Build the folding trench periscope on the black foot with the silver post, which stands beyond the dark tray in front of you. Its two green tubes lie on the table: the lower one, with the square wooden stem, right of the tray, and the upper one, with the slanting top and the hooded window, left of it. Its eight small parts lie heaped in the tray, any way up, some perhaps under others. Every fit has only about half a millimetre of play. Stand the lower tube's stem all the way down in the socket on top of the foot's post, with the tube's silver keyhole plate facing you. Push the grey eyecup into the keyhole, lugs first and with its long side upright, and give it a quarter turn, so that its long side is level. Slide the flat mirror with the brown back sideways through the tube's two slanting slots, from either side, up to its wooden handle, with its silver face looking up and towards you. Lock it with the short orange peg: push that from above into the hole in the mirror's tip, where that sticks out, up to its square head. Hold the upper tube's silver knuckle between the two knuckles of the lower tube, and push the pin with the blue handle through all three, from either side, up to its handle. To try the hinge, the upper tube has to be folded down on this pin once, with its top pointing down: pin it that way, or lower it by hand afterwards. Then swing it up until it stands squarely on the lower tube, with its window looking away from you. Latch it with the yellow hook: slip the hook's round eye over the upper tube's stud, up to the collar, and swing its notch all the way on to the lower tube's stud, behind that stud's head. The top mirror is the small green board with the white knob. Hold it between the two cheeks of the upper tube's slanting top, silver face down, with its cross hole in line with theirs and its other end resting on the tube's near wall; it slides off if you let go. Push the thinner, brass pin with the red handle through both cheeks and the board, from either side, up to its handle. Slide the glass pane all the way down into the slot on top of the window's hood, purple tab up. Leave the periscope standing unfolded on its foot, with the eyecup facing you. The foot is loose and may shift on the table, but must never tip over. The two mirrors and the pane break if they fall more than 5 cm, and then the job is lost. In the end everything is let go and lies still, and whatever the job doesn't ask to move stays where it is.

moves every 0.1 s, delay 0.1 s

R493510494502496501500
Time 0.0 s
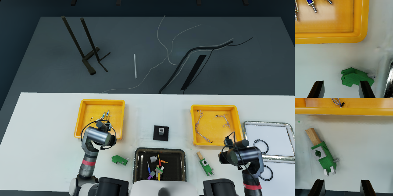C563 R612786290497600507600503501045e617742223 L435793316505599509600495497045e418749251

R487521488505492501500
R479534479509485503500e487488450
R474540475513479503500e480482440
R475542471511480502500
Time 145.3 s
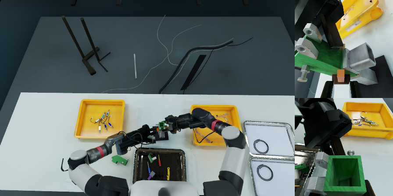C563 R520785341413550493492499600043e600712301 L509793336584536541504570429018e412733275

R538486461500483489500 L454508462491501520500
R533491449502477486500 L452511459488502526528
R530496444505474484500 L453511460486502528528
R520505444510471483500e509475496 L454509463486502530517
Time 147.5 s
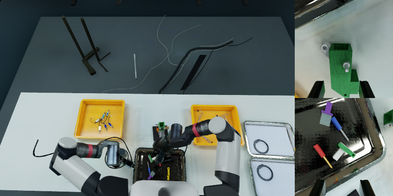C563 R512802301464591481413475542043e582698309 L450814292500600500457500410045e405704283

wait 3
L501501500
L502503500499500499500
L501510500
L499516501
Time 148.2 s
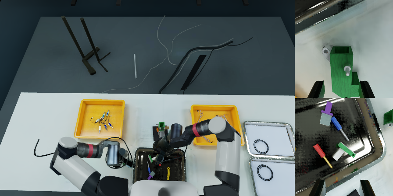C563 R512802301464591481413475542043e582698309 L451815292501600499456500410045e405705284

L499520499e501519495
L498521499e501521494
L498518498
L499515499
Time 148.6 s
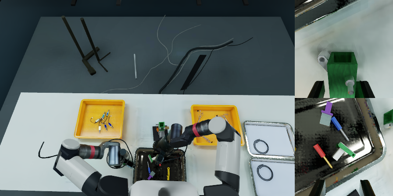C563 R512802301464591481413475542043e582698309 L451822292501600499456500410045e406711283

L499511500
L498508500
L498504499500500501460
L499502499500500501460
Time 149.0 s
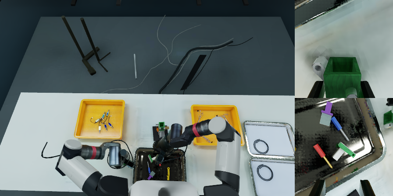C563 R512802301464591481413475542043e582698309 L451826292501600499456500410040e407714283

L499501499500500501465
L499501499500500500465
L499501499500500500465
hold
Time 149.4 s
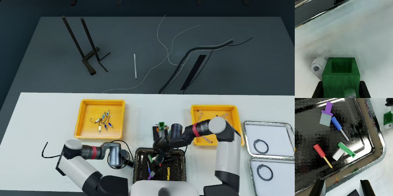C563 R512802301464591481413475542043e583697309 L451826292501600499456500410036e407714283

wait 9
R515499500502498499500 L499485499
R530497500504495498500 L499468500500499499490
R545499492509491495500 L507473516510491483490
R550501482512487494500e533493491 L514486530520484468490
R522509462513482492500e512519496 L512484522516481462490
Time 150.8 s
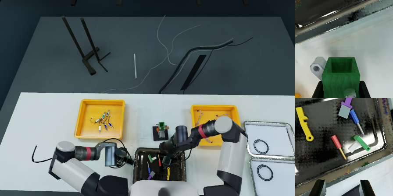C563 R525801299470595487408475531043e588695308 L456817297519598511465517408036e401708277

R492517449514482491500 L514480514511484461490
R481510462507487496500 L504487507506490476490
R475511468506487495482e468539499 L504477500503491473490
R465515468511484490482e445550495 L515458503503490461490
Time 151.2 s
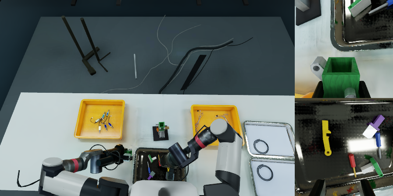C563 R525806285483599498402483508040e582705308 L462808303558575531498540408036e394708260

R448513464508482491488 L513449501500491460490
R445510483508485492500 L513446499497493462490
R453508497507489494500e447519484 L518442499495498463490
R461507498504492496500e464519483 L522443499494501464490
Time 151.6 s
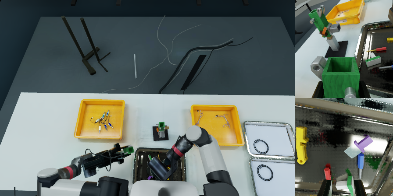C563 R507811276495600509401497485026e558718305 L470786304587532538529530409036e393711251

R479511498501497497500 L533449502492504469490
R489512498 L543455504490506473490
R498508500 L556470509488507480490
R500503499 L563484512485508486490
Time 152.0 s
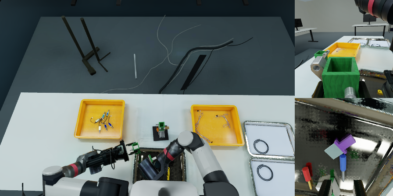C563 R499815276498599511402500480026e550723300 L485766304595498531531503405036e395717255

Re505508497 L565499514484507493490
Re506509497 L565510515483506498490
L560519514481504501490
L554524514481503504490e531526526
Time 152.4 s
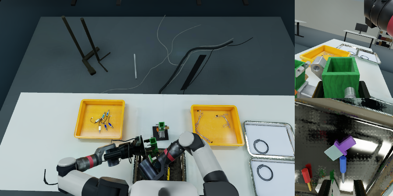C563 R499815276498599511402500480026e551725299 L510767310597497524522476406036e404729266

L537525516486502504490e527519523
L523521521491500503490
L509517520495500502490
L503510516
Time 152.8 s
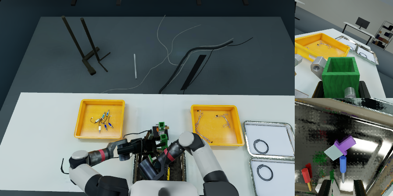C563 R499815276498599510402500480026e551725299 L524776317598505522522459411036e414736275

L499506509
L500502503
hold
hold
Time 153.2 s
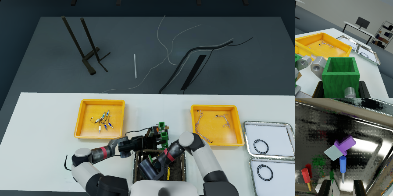C563 R499815276498599510402500480026e551726299 L524778320598505521522459411036e417736278

R500505501
R500511502
R501517502
R501520501
R500520501e506519489
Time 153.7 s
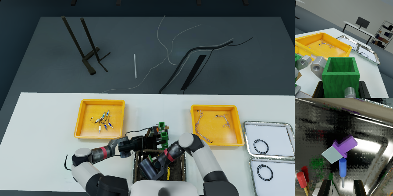C563 R499820277498599511402500480026e551728298 L524778320598506521522459411036e417736278

R500518500e507521488
R500513498
R500509500
R499505499500500500475
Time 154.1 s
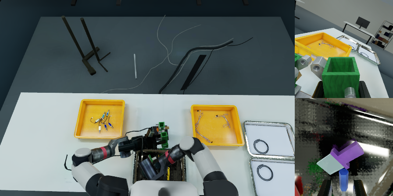C563 R499826278498599511402500480026e553734295 L524778320598506521522459411036e417736278

R500502499500500500475e503506496
R500500498500499500487e503505497
R500500498500500500490
R500500499500500500490
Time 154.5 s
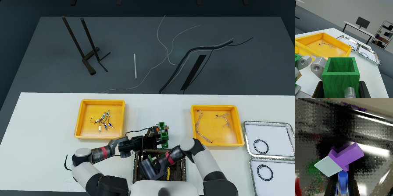C563 R498827278498599511402500480011e554735294 L524778320598506521522459411036e417736278

R500500499500500500490
hold
hold
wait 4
R502483500499499500490
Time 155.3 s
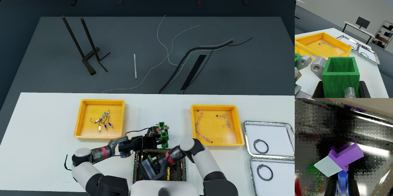C563 R498827278498599511402501480011e554735294 L524778320598506521522459411036e417736278

R504467500
R527466504499493501490
R552473503497486501490
R562477518496482500490
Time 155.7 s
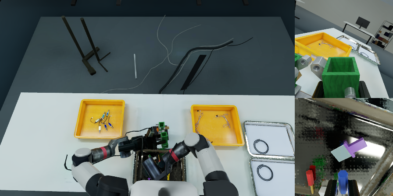C563 R506816277497600508404499471011e561728299 L524778320598506521522459411036e417736278

R557476529496480501490
R552473541497478501490
R548471543496476502490
R543469548496476503490e558456492
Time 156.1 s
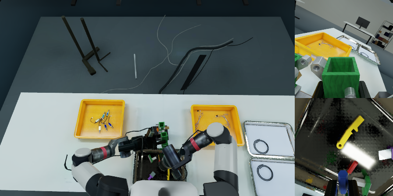C563 R531805290493600498422494437011e588709305 L524778320598506521522459411036e417736278

R543469548496476503490e553465485
R541468550496475505490e546467482
R542465556496473507490e539469482
R542462560496472508490e531475483
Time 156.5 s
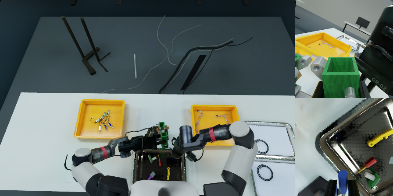C563 R544796304492599490444487418011e603697302 L524778320598506521522459411036e417736278

R543460562496471509490e523481486
R531468547498479507490e515488490
R528465551498480508490e506492496
R526465556498480508490
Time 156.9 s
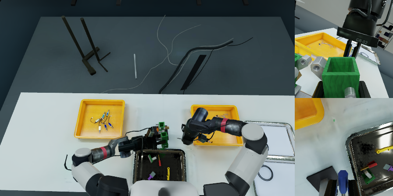C563 R557784321488598482476480405012e609692299 L524778320598506521522459411036e417736278

R493477542499483507490
R459490525499485506490
R448498508498487505490
R456500503499492503490
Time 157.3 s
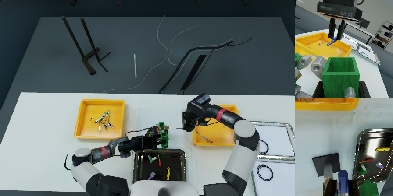C563 R552777335485596476502476403012e601693303 L524778320598506521522459411036e417736278

R469500499500496502490
R477498500
R490498501
R496499501
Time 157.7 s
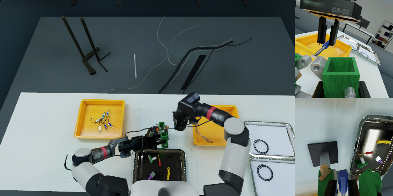C563 R540777335484595475508475403012e592695307 L524778320598506521522459411036e417736278

hold
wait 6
L499503501
L497506502
L498505503
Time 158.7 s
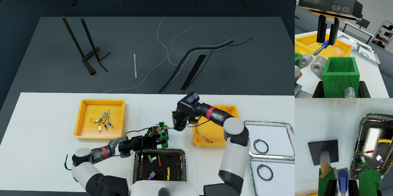C563 R540777336484595475508476403012e592695307 L524779320598506521522459411036e417736278

L499502504
L500501505
L500503506
L501502503
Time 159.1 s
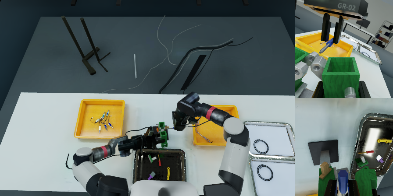C563 R540777336484595475508476403012e592695307 L523781322598506521522459411036e418737279

L502500501
L502499500
L502500500
L501500500500502499490
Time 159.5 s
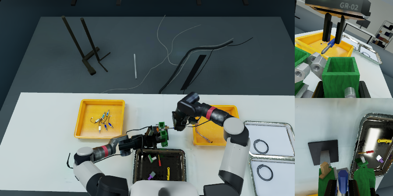C563 R540777336484595475508476403012e592695307 L524781323598506521522459411036e419737279

L499500500500504498490
L498499500501505498490
L498500500501506498490
L499500500501506497490
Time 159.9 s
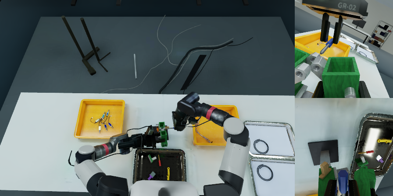C563 R540777336484595475508476403012e592695307 L524781322599503516515459410036e421737282

L499500500500506497490
L499500500500505498490
L498500502501503499490
L499501502
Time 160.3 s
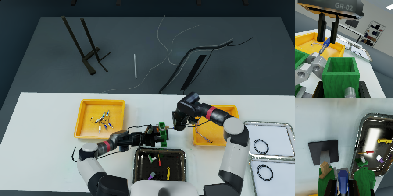C563 R540777336484595475508476403012e592695307 L523781323600500508507459409036e424736285

L499501502
L500501502
L499501502
L499501502
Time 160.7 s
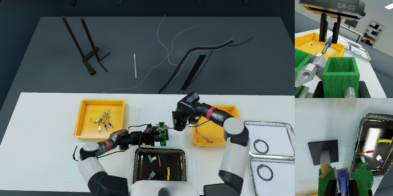C563 R540777336484595475508476403012e592695307 L523781324600500508507459409036e425737285

L500501502
L500501502
L500501502
hold
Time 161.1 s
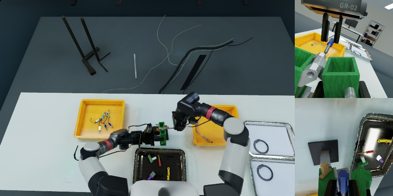C563 R540777336484595475508476403012e592695307 L523782324600500508507459409036e425737285

hold
hold
hold
R497500501
R495500502
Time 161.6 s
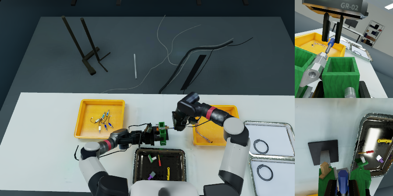C563 R540777336484595475507476403012e592695307 L523782325600499508507459409036e426737286

R493500501
R494499500
R494499499
R493499499
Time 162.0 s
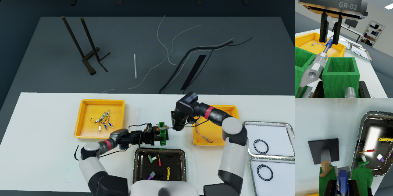C563 R538777336484595475507476403012e590695307 L523782325600499507507459409036e426737286

R491499499e491494503
R490499500e490494503
R495500500
R497500499
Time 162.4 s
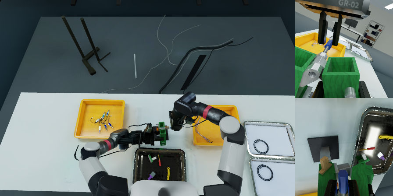C563 R535777336483595475507476403012e588694308 L523782325600499507507459409036e426737286

hold
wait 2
R496499500
R492499499
R490500499
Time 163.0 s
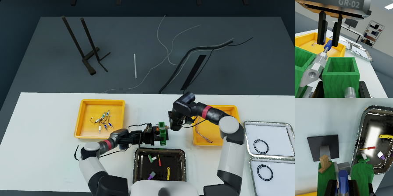C563 R534777336484595475507476403012e587694308 L523782325600499507507459409036e426737286

R490500499
R490499499
R490499499
R490499499
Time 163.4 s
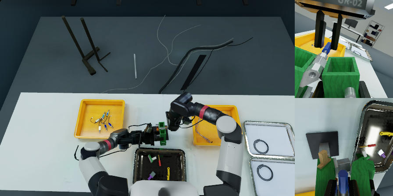C563 R530777335484595475507476403012e584694309 L523782325600499507507459409036e426737286

R490500499
R492500500
R494499500e493495501
R496499500e494494501
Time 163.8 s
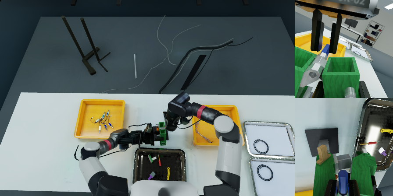C563 R527777335484595475507476403012e582694309 L523782325600499507507459409036e426737286

R496499500
R497500500
R498500500
R498500500
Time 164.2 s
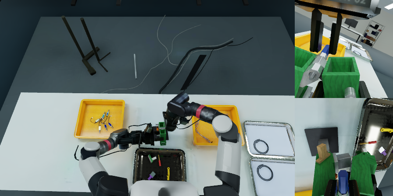C563 R527777335484595475507476403012e581693310 L523782325600499507507459409036e426737286

R498500500
R498499500
R498499500
R498499500
R498499500
R499500500500500500514
R500499500500500500509
R500499500500500500507
R502500500
R509487504 L500497499492500499490
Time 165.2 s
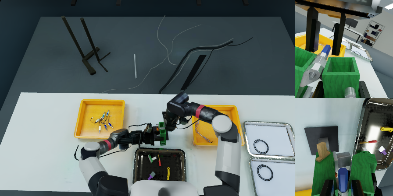C563 R526777335484595475507476403021e581693310 L523782325600499507507459409036e426737286

R515473508 L500494497484500498490
R525476508 L499491496476500498490
R533486504 L499488496470500498490
R531494501 L499487497469501498490
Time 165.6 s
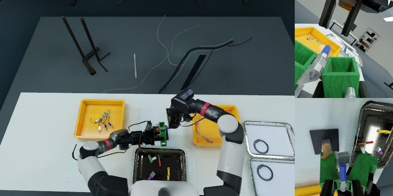C563 R533769337483595475508476403021e585689309 L523779323600499508505435424036e424735287

R522497501 L499487499469501498490
R511500499 L499487501469500498490
R506501499 L499486502469500498490
R503502499 L499487503469500498490
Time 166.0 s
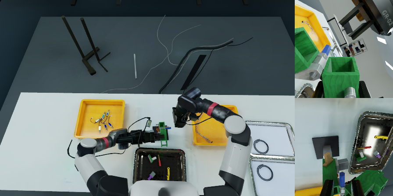C563 R539767338483595475507476403021e591687307 L523774323600499508502407463036e422729289

R503502500 L499487505469500498490
R503501500 L499488506469500497490
R503501499 L498488507469500497490
R502501499 L498489509468500497490
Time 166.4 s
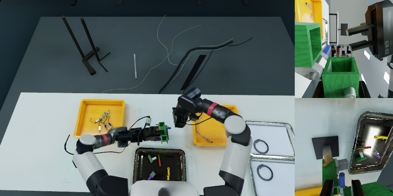C563 R540768337484595475507476403021e591687307 L523769326600499509499400510036e421723293

L499490510469501498490
L499492511469501498490
L498492512469500497490
L498494513469500497490
